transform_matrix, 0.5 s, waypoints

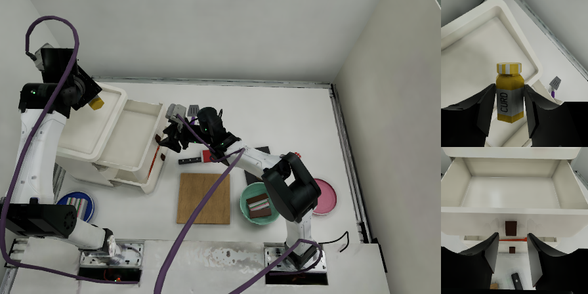R 346 141 205, 17 97 -18, 98 -17 0, 40. L 405 353 347, 69 37 -62, 64 -72 28, 40. Camera -89 -42 963, 47 0 -88, 3 -100 2
right matrix: 0.027 0.985 0.171 0.346 0.176 -0.173 0.969 0.141 0.984 0.004 -0.178 0.205; gripper: 0.040
left matrix: 0.346 0.635 0.690 0.405 0.588 -0.720 0.368 0.353 0.731 0.278 -0.623 0.347; gripper: 0.040

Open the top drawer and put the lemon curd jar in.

right matrix: 0.022 0.985 0.172 0.345 0.171 -0.174 0.970 0.140 0.985 0.008 -0.173 0.210
left matrix: -0.024 0.785 0.620 0.419 0.809 -0.349 0.473 0.267 0.587 0.513 -0.627 0.327; gripper: 0.028
